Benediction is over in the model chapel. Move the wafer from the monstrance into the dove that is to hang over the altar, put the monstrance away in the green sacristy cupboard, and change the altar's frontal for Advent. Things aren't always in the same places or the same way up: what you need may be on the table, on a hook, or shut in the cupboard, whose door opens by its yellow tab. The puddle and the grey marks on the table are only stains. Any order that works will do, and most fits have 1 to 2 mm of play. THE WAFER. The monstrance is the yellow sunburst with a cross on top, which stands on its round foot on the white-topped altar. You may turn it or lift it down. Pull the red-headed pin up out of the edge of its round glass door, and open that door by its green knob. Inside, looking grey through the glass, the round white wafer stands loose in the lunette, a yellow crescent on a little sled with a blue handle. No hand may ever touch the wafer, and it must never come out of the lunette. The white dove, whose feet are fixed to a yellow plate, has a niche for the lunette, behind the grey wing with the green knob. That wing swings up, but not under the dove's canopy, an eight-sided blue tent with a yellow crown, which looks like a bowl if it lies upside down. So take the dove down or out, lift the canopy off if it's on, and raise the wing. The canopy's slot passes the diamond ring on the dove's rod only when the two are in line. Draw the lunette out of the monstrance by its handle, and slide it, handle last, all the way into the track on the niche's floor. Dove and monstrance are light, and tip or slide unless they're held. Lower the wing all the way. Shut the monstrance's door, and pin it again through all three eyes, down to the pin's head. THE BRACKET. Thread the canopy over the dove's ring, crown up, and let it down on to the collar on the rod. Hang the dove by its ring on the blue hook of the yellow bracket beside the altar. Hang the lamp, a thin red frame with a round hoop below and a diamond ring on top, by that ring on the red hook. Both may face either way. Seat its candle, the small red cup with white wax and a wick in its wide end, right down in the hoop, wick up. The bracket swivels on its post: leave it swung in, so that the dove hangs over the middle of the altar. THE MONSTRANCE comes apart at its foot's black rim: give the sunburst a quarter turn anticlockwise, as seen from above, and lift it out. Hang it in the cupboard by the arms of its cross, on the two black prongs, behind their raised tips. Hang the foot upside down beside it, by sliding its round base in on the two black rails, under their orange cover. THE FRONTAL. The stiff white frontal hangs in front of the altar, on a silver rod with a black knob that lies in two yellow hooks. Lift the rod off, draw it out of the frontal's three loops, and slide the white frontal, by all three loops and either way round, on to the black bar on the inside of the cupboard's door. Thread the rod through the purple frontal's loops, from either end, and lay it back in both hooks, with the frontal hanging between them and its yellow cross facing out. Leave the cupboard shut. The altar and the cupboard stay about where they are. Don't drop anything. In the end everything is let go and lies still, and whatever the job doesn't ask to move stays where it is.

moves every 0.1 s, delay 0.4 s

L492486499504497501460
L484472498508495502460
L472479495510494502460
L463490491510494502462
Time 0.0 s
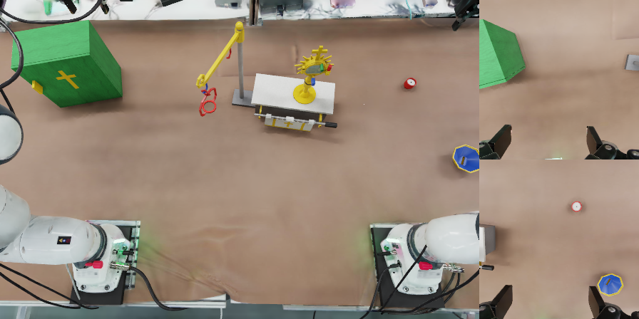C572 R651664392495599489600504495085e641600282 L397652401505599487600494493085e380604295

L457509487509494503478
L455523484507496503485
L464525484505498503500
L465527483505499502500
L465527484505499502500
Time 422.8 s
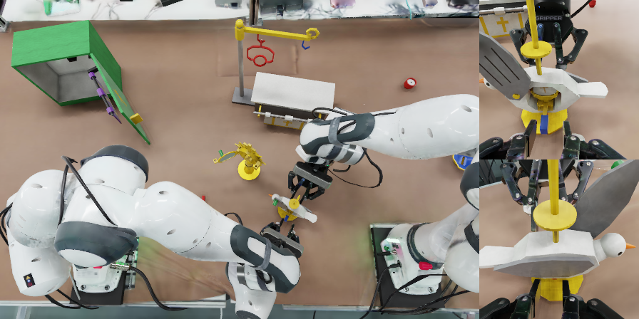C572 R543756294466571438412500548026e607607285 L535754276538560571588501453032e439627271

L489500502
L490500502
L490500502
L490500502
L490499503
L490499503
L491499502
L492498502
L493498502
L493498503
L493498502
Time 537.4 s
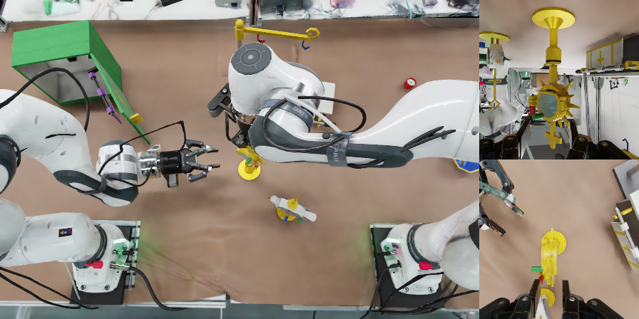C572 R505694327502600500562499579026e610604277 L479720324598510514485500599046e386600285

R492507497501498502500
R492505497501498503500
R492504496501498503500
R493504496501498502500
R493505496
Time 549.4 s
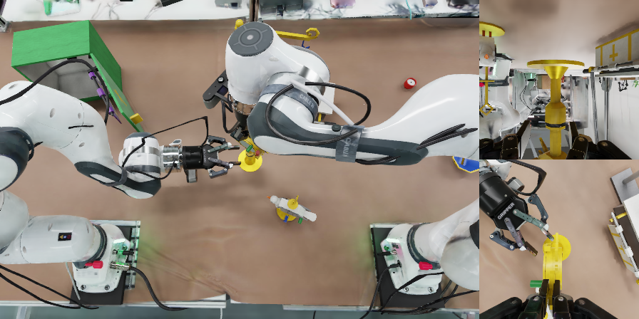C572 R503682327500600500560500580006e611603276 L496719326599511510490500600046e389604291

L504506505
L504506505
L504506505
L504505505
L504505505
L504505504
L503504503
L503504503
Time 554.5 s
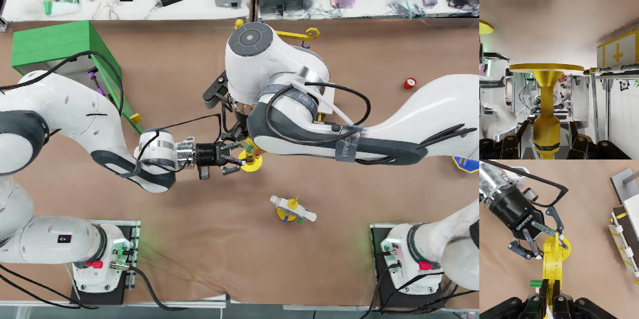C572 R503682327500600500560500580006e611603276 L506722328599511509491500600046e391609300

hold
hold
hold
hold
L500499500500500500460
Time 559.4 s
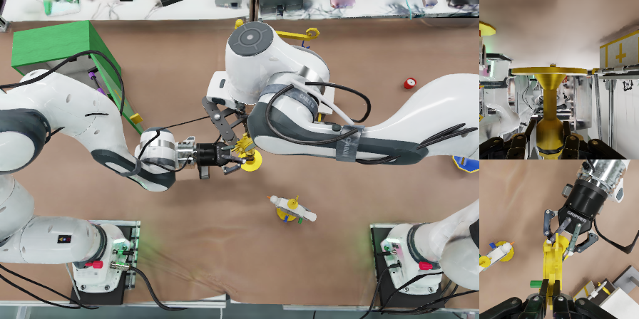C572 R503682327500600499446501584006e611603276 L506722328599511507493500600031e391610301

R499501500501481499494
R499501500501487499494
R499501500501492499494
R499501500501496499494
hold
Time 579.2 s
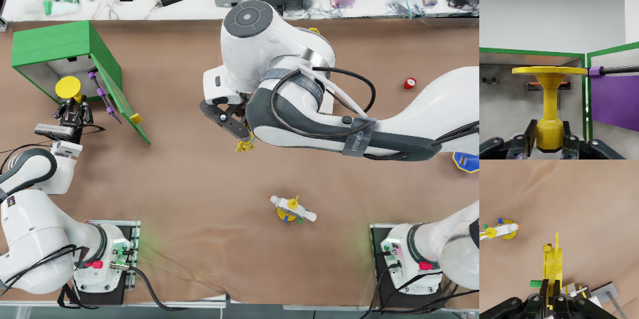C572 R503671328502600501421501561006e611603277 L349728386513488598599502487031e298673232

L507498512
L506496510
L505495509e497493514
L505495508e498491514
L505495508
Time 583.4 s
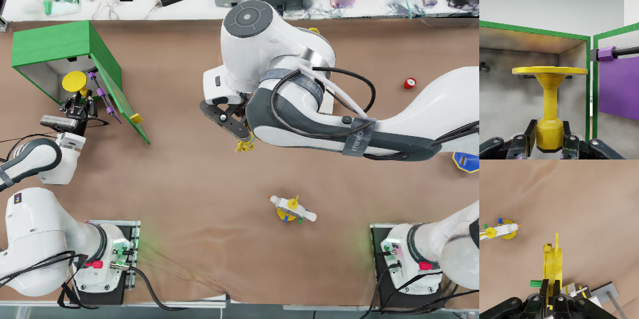C572 R503671328502600501421501561006e611603277 L350732395516490598599500484031e295672245

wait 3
L500500506
L500500511
L501500516501499500490
L501501521
L501503525e497501528
L501504528500499502490e497501531
L502505529
L504505528
L505505525
L505506521
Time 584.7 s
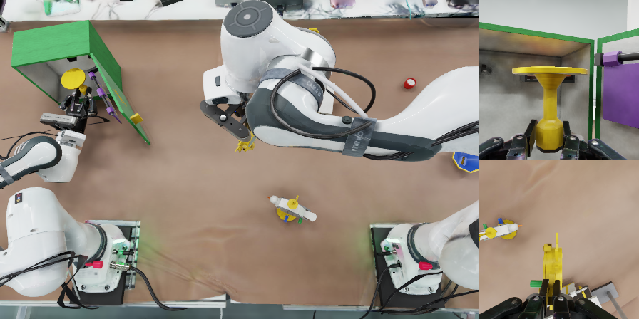C572 R503671328501600501421501561006e611603277 L350730397514489598599498485031e295672247

L505506519
L503507515e500500520
L503506514e500500519
L504507514
L505508515
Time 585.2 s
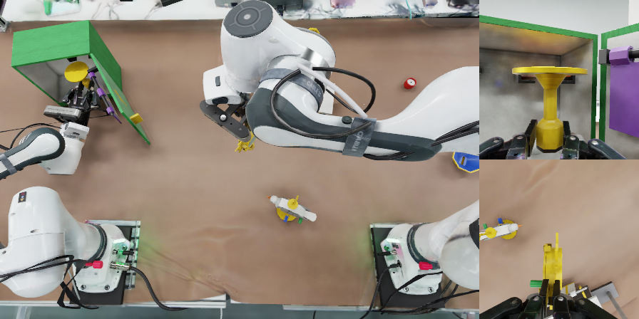C572 R503671328501600501421501561006e611603277 L352730404514489598599499486031e294672255

L504508514
L503509513
L501508511
L500508509
L499508508
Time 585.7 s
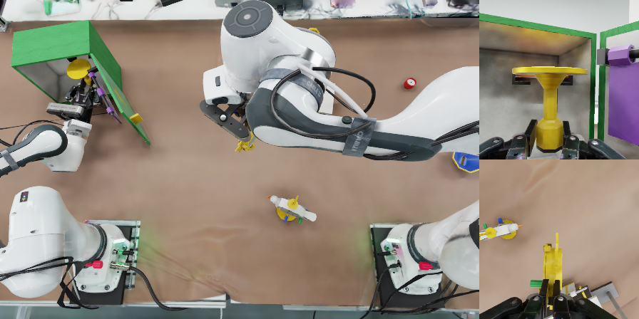C572 R503671328501600501421501561006e611603277 L354730406514489598599498486031e294671258

L499508508
L499508508
L499507507
L501507505
L501505502
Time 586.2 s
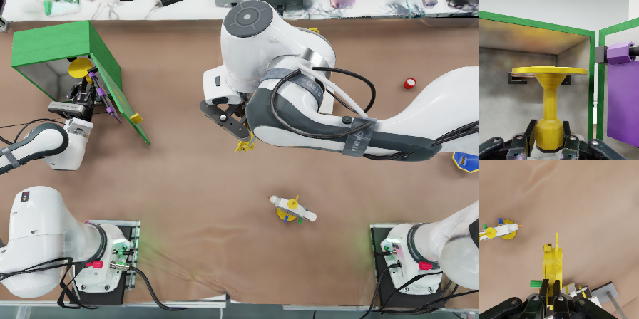C572 R503671328501600500421501561006e611603277 L355730407514489598599499486031e294671260

L500504500
L500503499
L499503499
L500503499
L500503499
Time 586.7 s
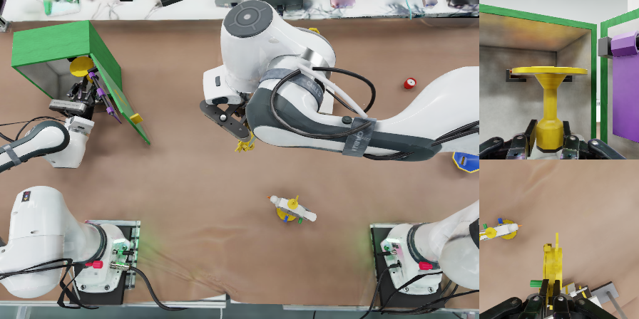C572 R503671328501600500421501561006e611603277 L354731409514489598599501486031e295671262

L500503499
L500503499
L500503499
L500503499
L500502499
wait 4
L500500503
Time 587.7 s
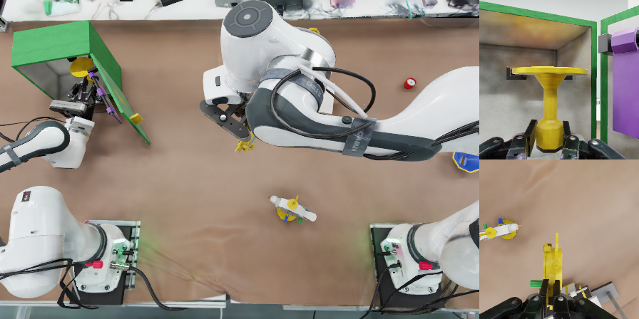C572 R503671328501600500421501561006e611603277 L354732409514490598599501486031e295671262

L499500506
L499500508
L499500511
L499499513
L500499514
L500499514e501499514
L500499514e502499514
L499499514
L498499514
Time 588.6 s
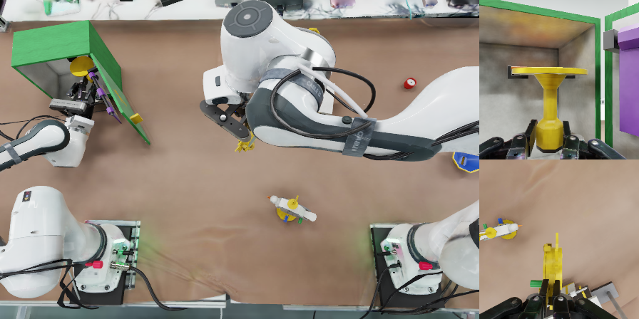C572 R503671328501600500421501561006e611603277 L353732411514490599599502486031e295671263

L498499510
L498499507
L499499505
L499499503
L499499503
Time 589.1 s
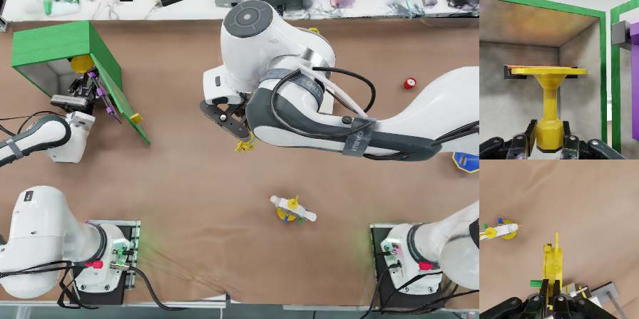C572 R503671328501600500421501561006e611603277 L353732415514490598599502486031e295671267

L499499503
L499499503
L499499503
L499499503
L499499502
L500499502
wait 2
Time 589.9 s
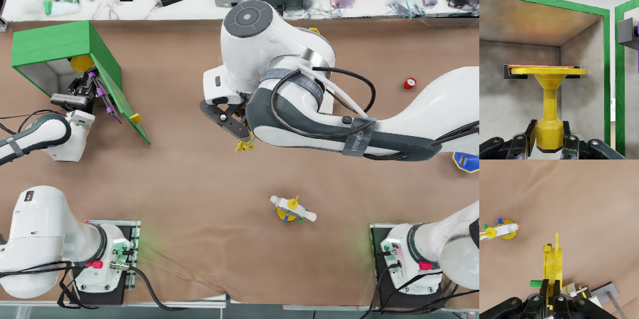C572 R503671328501600500421501561006e611603277 L353732416514490599599502486031e295671268

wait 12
L499499503
L498499507
L498499511
L497500514
L497500516
L497500517
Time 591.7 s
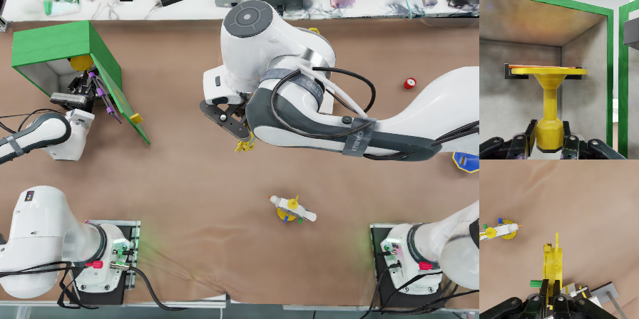C572 R503671328501600500421501561006e611603277 L353732417514490598599501486031e295671269

L497500517499499500490e503497516
L497500517e503497516
L497500516
L496501516
L496501515
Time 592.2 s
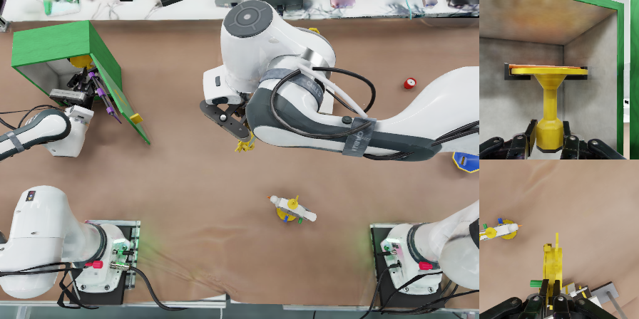C572 R503671328501600500421501561006e611603277 L352731420515490598599501485031e296671271

L496501514
L497501512
L497501512499499500490
L497501512
L497501511
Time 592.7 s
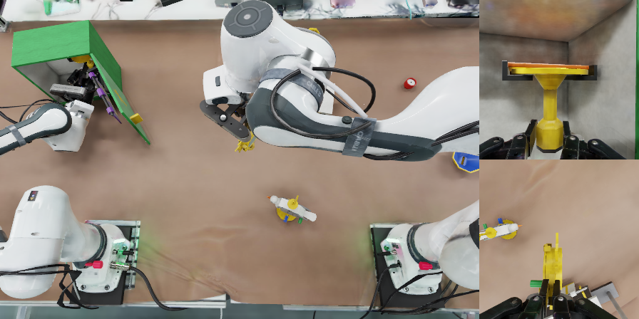C572 R503671328501600500421501561006e611603277 L351731425514490599599501486031e297671275

L497501509
L498501506
L498501504
L499501503
L499501502
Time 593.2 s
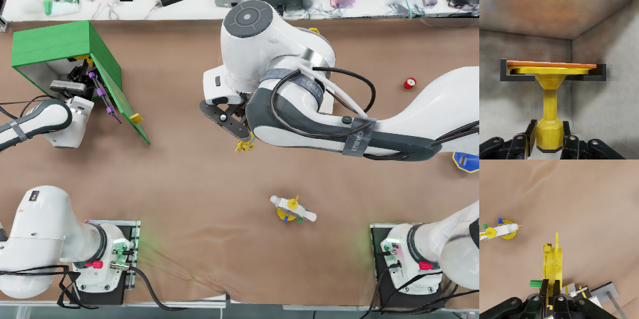C572 R503671328501600500421501561006e611603277 L351731429514491599599501486031e297671278

L499501502
L499501502
L499501502
L499501502
L499501502
L499501502
L499501502
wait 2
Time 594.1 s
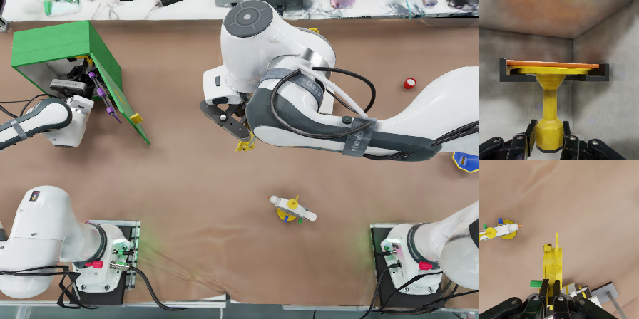C572 R503671328501600500421501561006e611603277 L351731429514491599599500486031e297671279

hold
hold
hold
hold
hold
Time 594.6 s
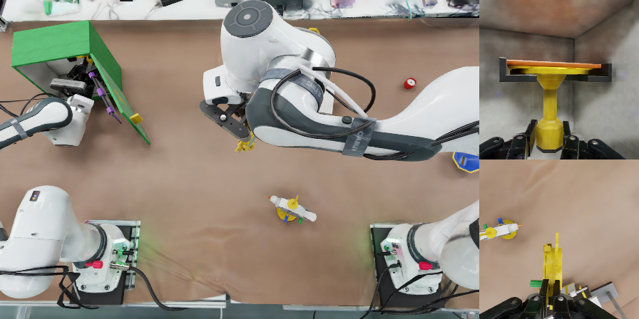C572 R503671328501600500421501561006e611603277 L350731430514491599599500486031e298671279

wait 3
L499501499499499500515
L499501499499499500515
L500500499500500500515
L500500499500500500510
L500502498
L500503498
L500503497
L500503497
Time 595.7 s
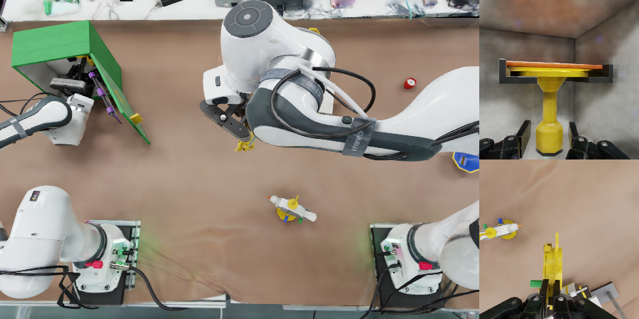C572 R503671328501600500421501561006e611603277 L350731430513491599599500487045e298671279

L500503497
L500504497
L500504497
L499504494
L499504490
L497505482
L497506474
L496506462
L497506453
L497505448
L498504445
L499503445
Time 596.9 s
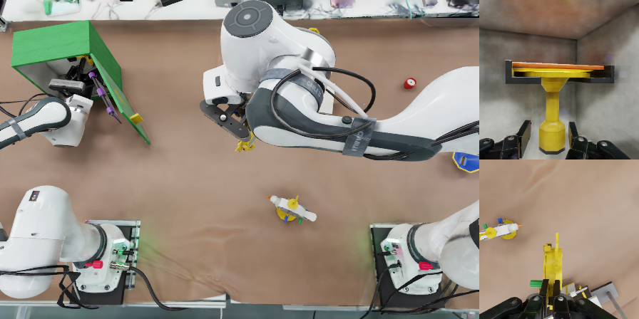C572 R503671328501600500421501561006e611603277 L349731429512492599599500488045e297671277

L499502445
L500501448
L501500452
L502499458
L504498469
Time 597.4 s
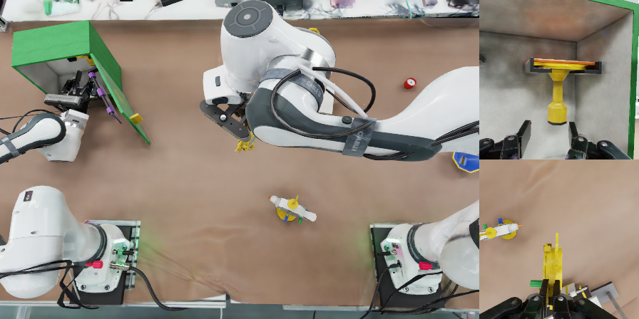C572 R503671328501600500421501561006e611603277 L346734414511492599599499489045e295671264

L504497473
L505497476501503501500
L505497476501503501500
L504498476
L503498476e503486485
